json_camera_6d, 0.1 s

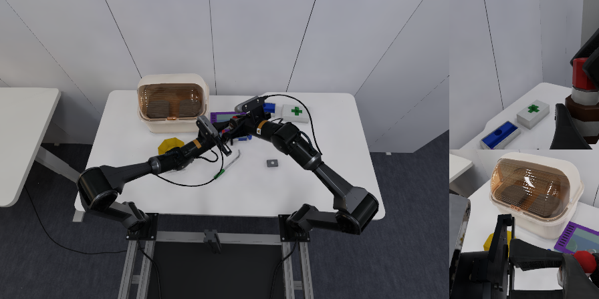R 39 -100 812, -56 -30 77, 79 -45 41, 17. L 27 -83 853, 81 -52 28, 59 75 -32, 26. Camera 1079, -2 -45 -89
{"right": {"position": [0.039, -0.100, 0.812], "rotation": [-0.225, -0.842, -0.490, 0.794, -0.450, 0.409], "gripper": 0.017}, "left": {"position": [0.027, -0.083, 0.853], "rotation": [0.040, -0.420, -0.907, 0.585, 0.745, -0.319], "gripper": 0.026}}

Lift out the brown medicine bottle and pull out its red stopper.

{"right": {"position": [0.040, -0.104, 0.807], "rotation": [-0.219, -0.846, -0.487, 0.792, -0.446, 0.418], "gripper": 0.000}, "left": {"position": [0.027, -0.082, 0.853], "rotation": [0.043, -0.419, -0.907, 0.585, 0.746, -0.317], "gripper": 0.000}}
